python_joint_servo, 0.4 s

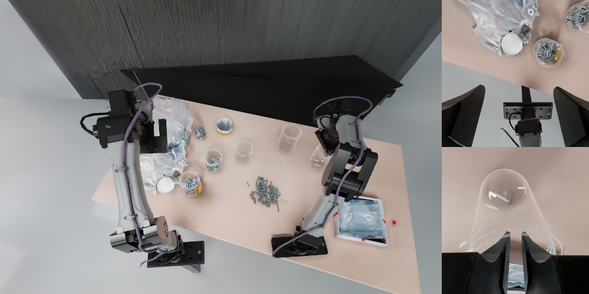R joints -24 112 92 -59 0 -38, 345 -410 105, 17 -8 -98, 23 -97 12, 14. L joints 11 85 111 -88 6 10, 271 269 326, 48 -1 -88, -2 -100 0, 87. Camera -125 49 954, 53 -1 -85, -5 -100 -2
right.servo_j([-0.426, 1.961, 1.607, -1.029, 0.009, -0.667])
right.gripper.move(0.014)
left.servo_j([0.185, 1.482, 1.935, -1.535, 0.105, 0.179])
left.gripper.move(0.087)

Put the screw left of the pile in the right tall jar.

right.servo_j([-0.313, 1.820, 1.720, -1.260, 0.003, -0.553])
